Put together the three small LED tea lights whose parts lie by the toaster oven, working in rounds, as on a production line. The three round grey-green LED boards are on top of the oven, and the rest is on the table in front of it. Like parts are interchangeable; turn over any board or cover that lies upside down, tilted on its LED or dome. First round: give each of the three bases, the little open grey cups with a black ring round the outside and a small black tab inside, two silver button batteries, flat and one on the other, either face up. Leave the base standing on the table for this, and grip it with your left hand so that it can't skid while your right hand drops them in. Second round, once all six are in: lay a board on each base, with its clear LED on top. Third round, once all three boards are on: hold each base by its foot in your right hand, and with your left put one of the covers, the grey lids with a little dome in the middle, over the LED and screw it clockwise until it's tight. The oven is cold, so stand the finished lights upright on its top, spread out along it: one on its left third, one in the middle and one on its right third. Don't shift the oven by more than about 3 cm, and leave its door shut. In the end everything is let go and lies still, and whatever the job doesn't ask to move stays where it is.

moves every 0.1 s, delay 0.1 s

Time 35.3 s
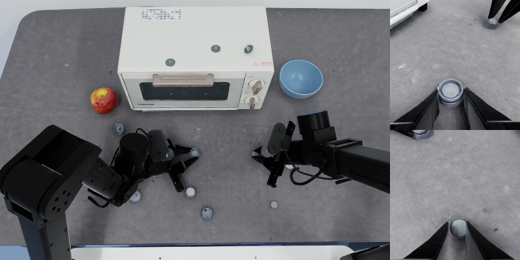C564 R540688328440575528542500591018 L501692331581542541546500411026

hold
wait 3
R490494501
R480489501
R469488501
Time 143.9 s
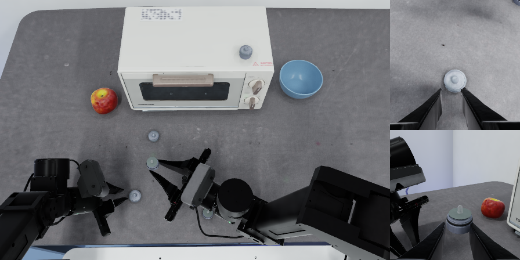C564 R479657310413501550550500587025 L458684302558575531545502411021

L503500496
L502500497
L502500497
hold
hold
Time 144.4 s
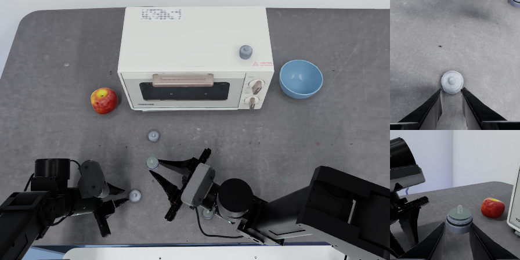C564 R479657310413501550550500587025 L459684301559575530544501410021

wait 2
L506508503
L512516505500499499500
L511516508
L508512510502498501500
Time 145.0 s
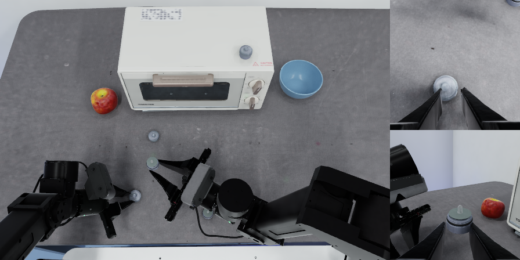C564 R479657310413501550550500587025 L463688301561574528543499410021

L503506508502498501500
L500503506
L498501504501499501479
L498501503501499502479
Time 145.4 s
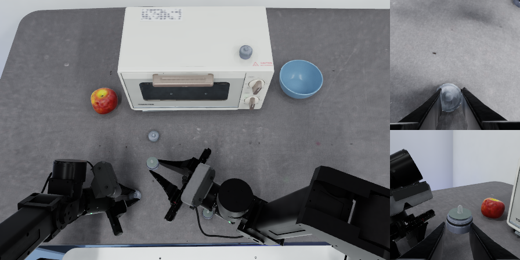C564 R479657310413501550550500587025 L464690302561574529544500410008

L498501502501499502493
L498501502501499502493
L499501502501499501493
hold
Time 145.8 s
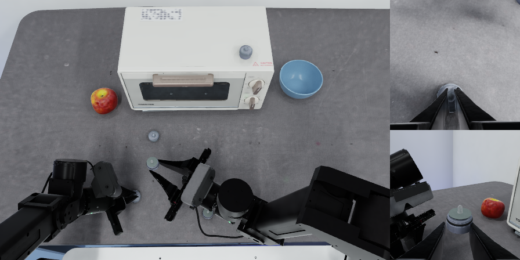C564 R479657310413501550550500587025 L464690303560575530544501410008

hold
hold
hold
L497494498
L494488497
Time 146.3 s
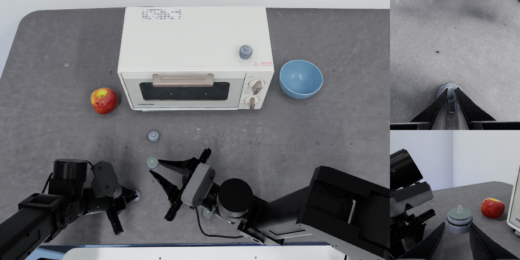C564 R479657310413501550550500587025 L464689303559575531545501410008

L495477496
L497467496499499499493
L505458498498497499493
L511454499497495499493
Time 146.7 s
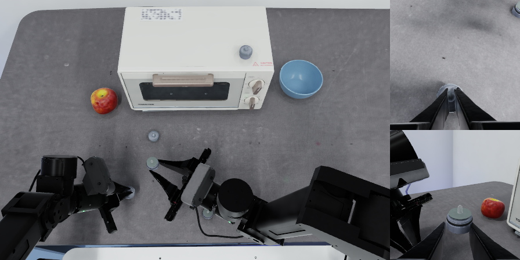C564 R479657310413501550550500587025 L462677303558574533546503411008

L515448502497493499493
L515445504497491500493
L514449504497490500493
L512454504497490500493
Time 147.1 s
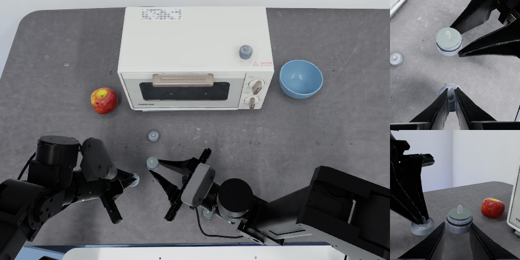C564 R479657310413501550550500587025 L468658305557574537552503415008

L507468503497492500493
L504479502498494501493
L501492500498497501493
L500497501
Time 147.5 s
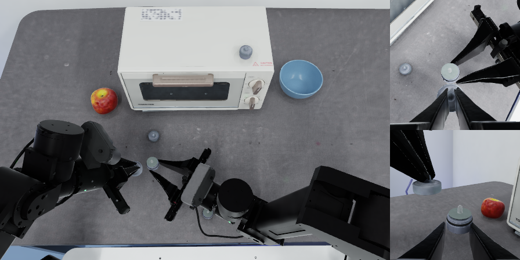C564 R479657310413501550550500587025 L472646306554574540559501419008

hold
hold
hold
hold
hold
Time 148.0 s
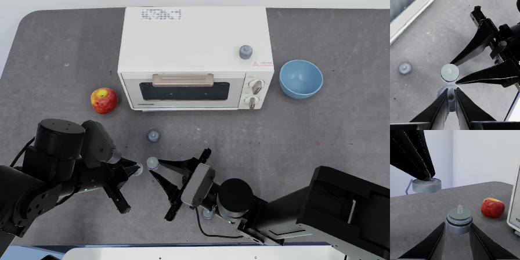C564 R479657310413501550550500587025 L472646306554575540559501419008

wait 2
L507501505
L514501510
L518502514
L518502515
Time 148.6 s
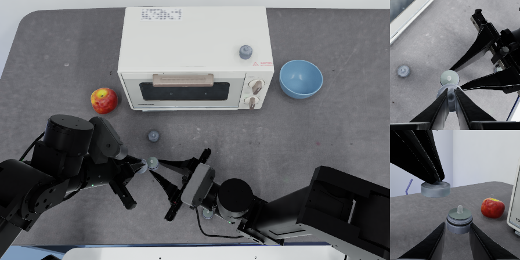C564 R479657310413501550550500587025 L475646308553575539559500419008

L513505510
L507507506
L503509503
L501511502
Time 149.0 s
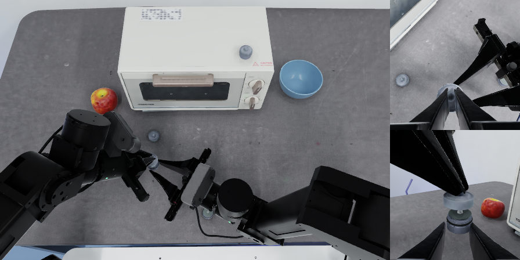C564 R479657310413501550550500587025 L479649312553575540559501419008

L501506501
L501502501
hold
hold
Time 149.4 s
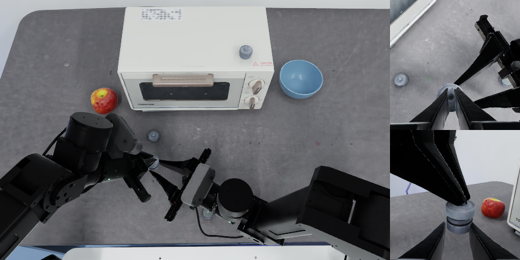C564 R479657310413501550550500587025 L479651312553575540559501419008

hold
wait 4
L500500501500500500514
L500500501500500500513
L500499500500500500509
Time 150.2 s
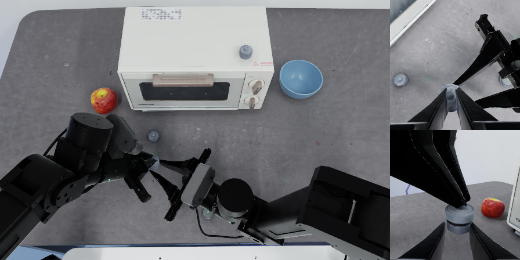C564 R479657310413501550550500587025 L479651312553575540559501420019

hold
hold
hold
L500495500499499500500
L500491499497498501500
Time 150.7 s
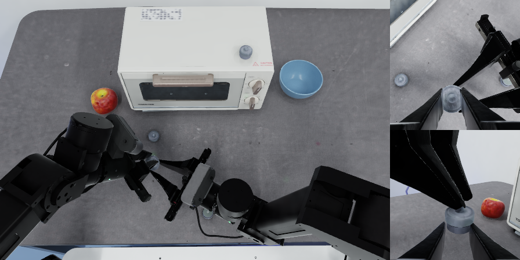C564 R479657310413501550550500587025 L479650312553575540559501420019

L500493499489491503505
L499499498480485504505
L497504497473476508508
L497506496469470511506
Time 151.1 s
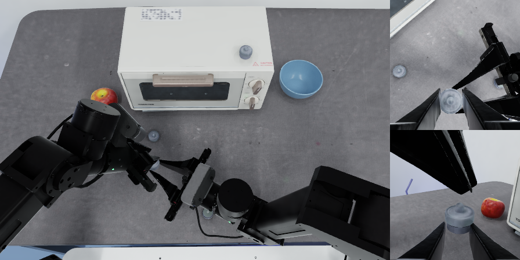C564 R479657310413501550550500587025 L479648313546582534569491429025

L496507495469466514509
L494507494471464517506
L493507494476465519508
L493505494480466521506
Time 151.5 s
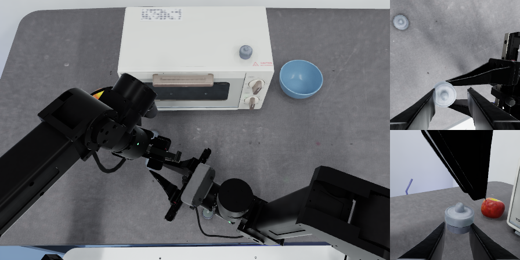C564 R479657310413501550550500587025 L480649312517598512595486473036

L493504494486474518505
L492503495490482514500
L493502496495490508500
L495502497498496505500
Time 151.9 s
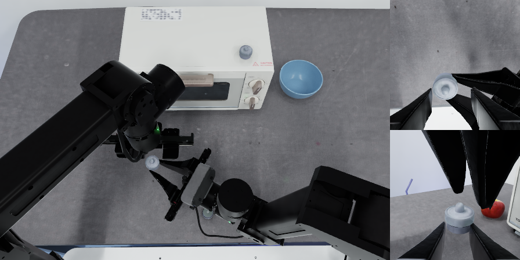C564 R479657310413501550550500587025 L479650311501600501600499498041

L496501497499499503500
L496501498
L496501499
L496501499
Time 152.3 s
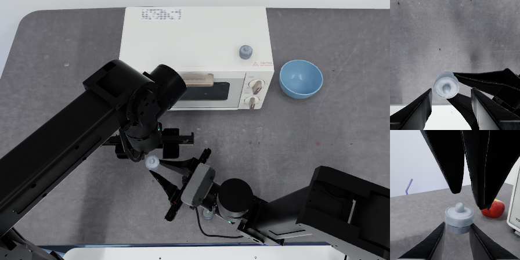C564 R479657310413501550550500587025 L479650311500600500600500500041

L497501499
L498501499
hold
hold
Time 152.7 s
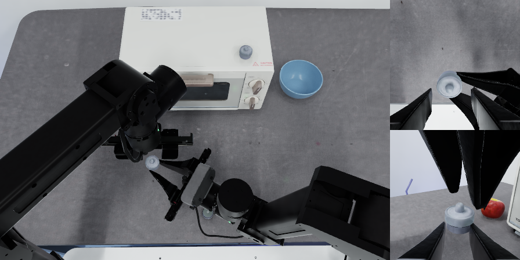C564 R479657310413501550550500587025 L478650311498600500600502500041

hold
L499506499
L499512498
L501512500
L502509501
L502505502
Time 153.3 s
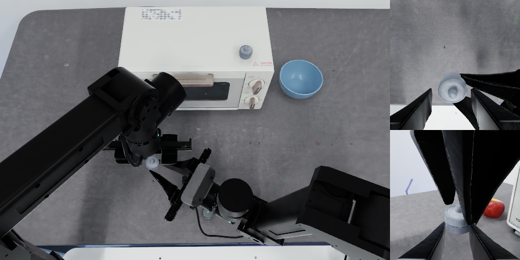C564 R479657310413501550550500587025 L478654310497600498600503500041

L501501501
hold
hold
L501500501501500500477
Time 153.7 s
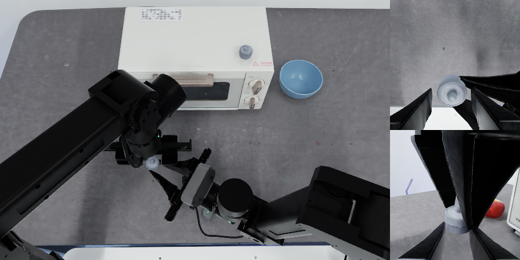C564 R479657310413501550550500587025 L478655310498600499600502500041

L501500501501500500477
L501502501500500500488
L500503500500500500490
L500503500500500500490
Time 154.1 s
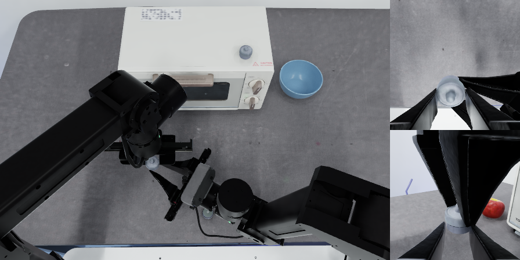C564 R479658310413501550550500587025 L478655310498600499600502500030

L500502500500500500490
L500501500500515500490
L500501501500530500490
L500501500500540500490
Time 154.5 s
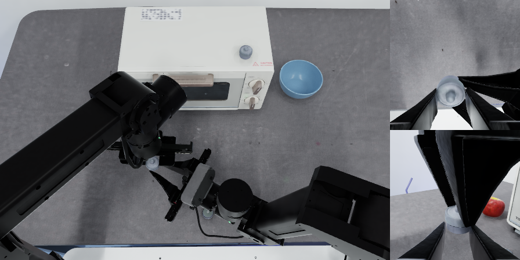C564 R479658310413502550550500587025 L478655310498600500599502484030

L500501500500543500490
L500501500500544500490
L500501500500544501490
L500501500500543501490
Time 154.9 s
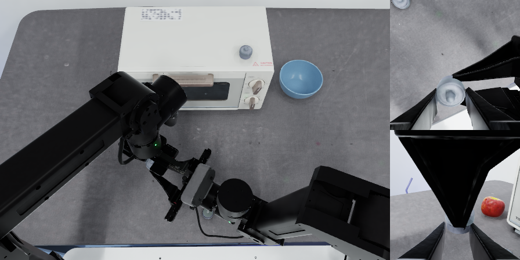C564 R479658310413502550550500587025 L478655310498600501577502436030

L500501500500543500490
L501501500499543500490
L501501500499544500490
L501501499499544500490
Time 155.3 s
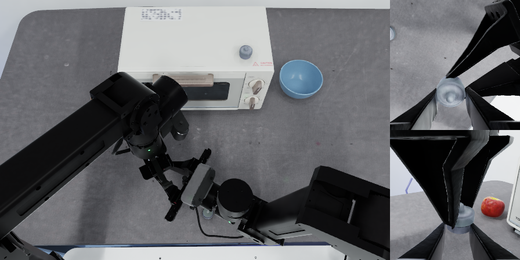C564 R479658310413501550550500587025 L478655311499600502534502406030

L501501499499544500490
L501501499499544500490
L500501498499545500490
L501501496498545500490
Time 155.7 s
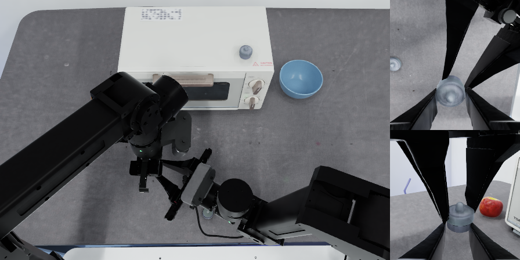C564 R479658310414501551551500586023 L478655312498600503489503401030

R500500499500499500478 L503501495497545499490
R500501500500500500488 L508501493495544497490
L510501493495544496490
L509502492494544496490
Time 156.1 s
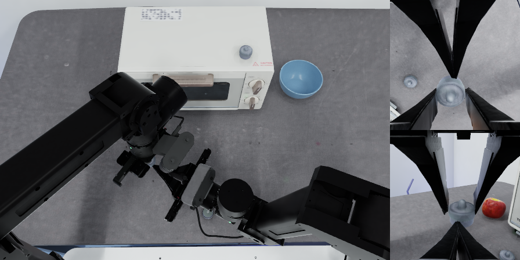C564 R479658309413501549549500587000 L476655313496600505440502420030

R501501502 L508502491494545497490
R501501502 L507502490494544497490
R501501502 L506502490494544498490
R501501503 L504501489494544499490
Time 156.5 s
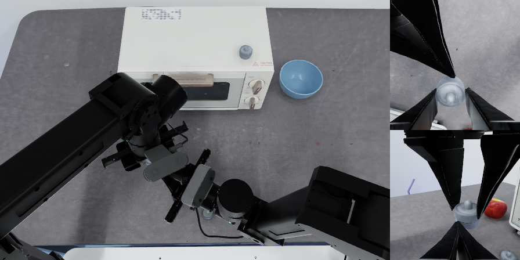C564 R478658309412501548548500588000 L478655314499600506405501469030

R502501503 L503501489494545499490
R502501503 L502502488494545500490
R502501503 L501502488494544500490
R502501503 L500502488494544501490
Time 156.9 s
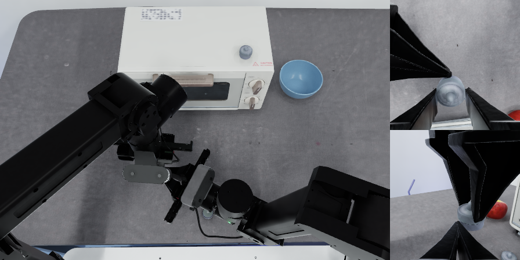C564 R478657309412500548548500588000 L479655314501600505401500515030

R502501502 L499502488493544501490
R502501502 L499502488493529501490
R502501502 L498503488494513501490
R501501502 L497503488494504501490
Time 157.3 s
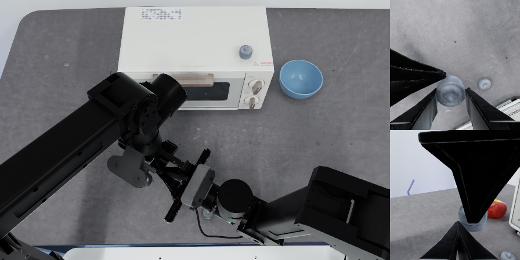C564 R478657309413500549549500587000 L480655314502600504417499555030

R501501502 L497502488494502501490
R501501502 L497502488494501501490
R501501502 L497502488494501501490
L497502488494501501490
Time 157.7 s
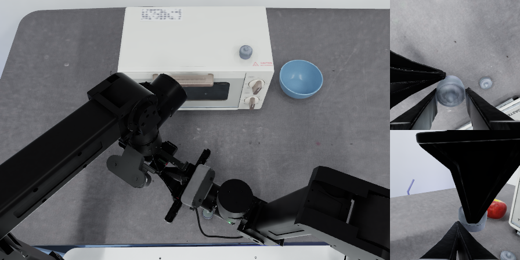C564 R478657309413500549549500587000 L480655314502600504417499556030

L497502489494501501490
R502500503 L498502490495501501490
R502500503 L498501491495500501490
R502500503 L498501491496500501490
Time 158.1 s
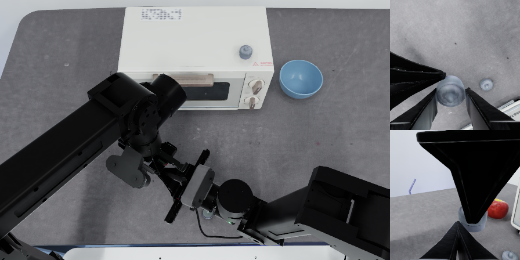C564 R478658308412501548548500588000 L480655313501600503418499557030

R502500503 L498501491496500501490
R502500503 L498501491496500501490
R509500500500502500514 L499501494496500501490
R516501497500502500506 L499501496496500501490
R517502499500502500535 L498500496497500501490
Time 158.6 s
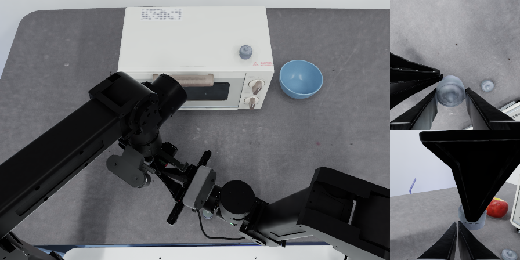C564 R482658310414501552552500586006 L479656311499600498418500557030

R511503493500497500532 L502499502
R500503485500492500521 L504498509504488498490
R494501485500492500500 L504498509504476498490
R491501485500491500500 L504499509504462499490
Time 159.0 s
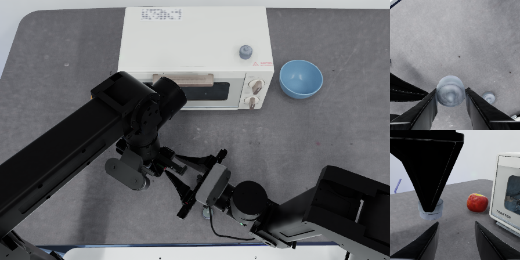C564 R487658312417500556556500583038 L478656309499600495412502547030

R491502485499491500500 L504499509505454499490
R491502485499491500500 L504498509505448499490
R491502486500492499500 L504498510505445499490
R493502488500494499500 L505498510505444499490
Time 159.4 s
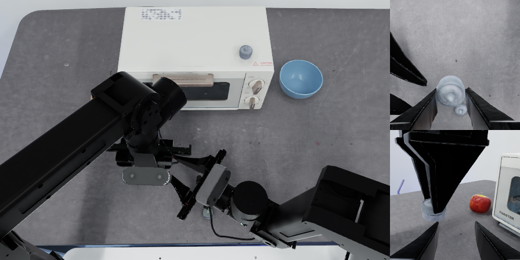C564 R486658310415500553553500585038 L478656310499600496401499488030

R496502493500496499500 L505498510505443499490
R498502496 L505499509505445499490
R499502498 L505499509505447499490
L505498510505457499490
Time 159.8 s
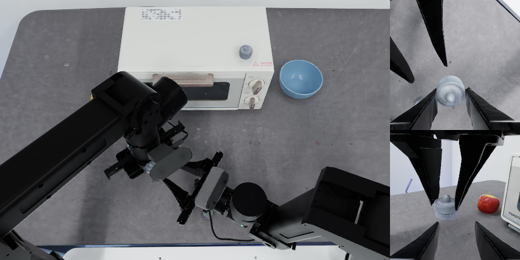C564 R485658308413501550550500587038 L478656310499600497430497429030

L504499510505465499490
L505498510505477498490
L505498510505486498490
L505499510505493498490
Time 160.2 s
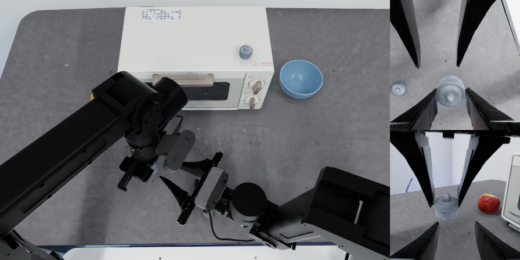C564 R485659308413501550550500587038 L477656310498600497455497411030

L505498510505497498490
L506498510505499498490
L506499510505499498490
L506499511505499498490
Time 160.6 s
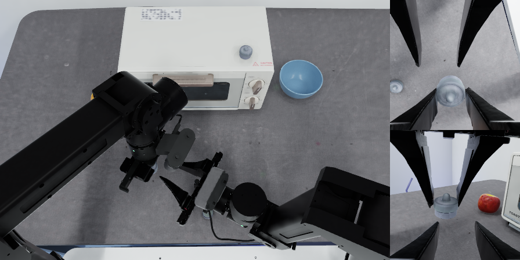C564 R485659308413501550550500587038 L477656310498600498457497410030

L504499509504499498490
L503499505
L501499503
L500499502
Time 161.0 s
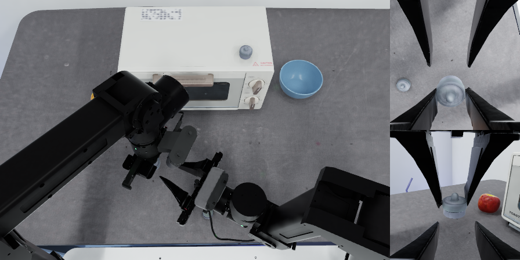C564 R485659308413501550550500587038 L478656312499600501458501409030

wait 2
R492500503
R483500507
R482500509
R485501509
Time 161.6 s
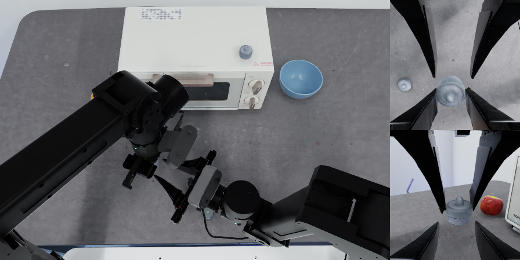C564 R481659309413501549549500587038 L479655312500600501458501409030

R492501506
R498500503
R500500501500501500462
R500499501500501500462
